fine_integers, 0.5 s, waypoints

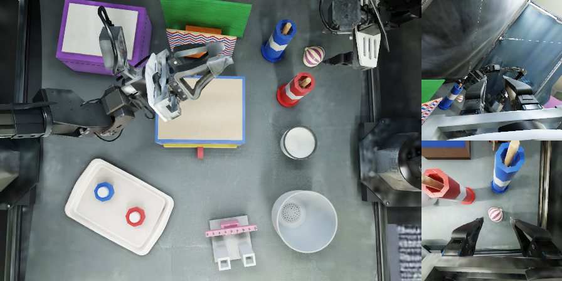R 263 -284 74, 3 40 -91, 100 -1 3, 62. L 161 -30 277, 40 -85 35, -74 -8 67, 40. Camera -5 -1 700, 8 -3 -100, 0 -100 3
26257,-28427,7414,-20121,-19971,-4570,6157,16107,-3043,27683,12685,-2155,10562,3969

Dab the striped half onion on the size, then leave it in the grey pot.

26380,-28006,6093,-20167,-19708,-4169,6194,16108,-3039,27695,12673,-2166,10561,4008
